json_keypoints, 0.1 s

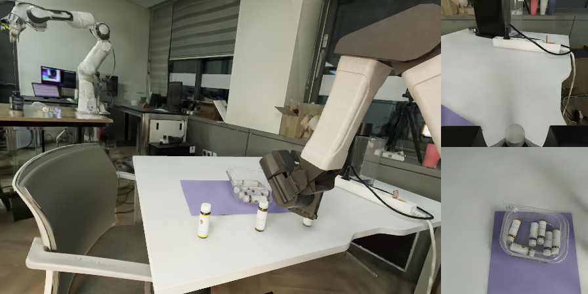R 377 -39 48, 49 -84 -24, -86 -51 0, 20. Camera -80 371 307, 94 -28 -20, -26 -96 12
{"arm": {"points": [318.4, 61.2, 77.2, 394.4, -29.2, 48.0, 359.8, -49.5, 48.1]}}

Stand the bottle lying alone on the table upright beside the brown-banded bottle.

{"arm": {"points": [318.6, 61.2, 77.4, 393.1, -30.1, 48.3, 361.8, -48.4, 48.3]}}
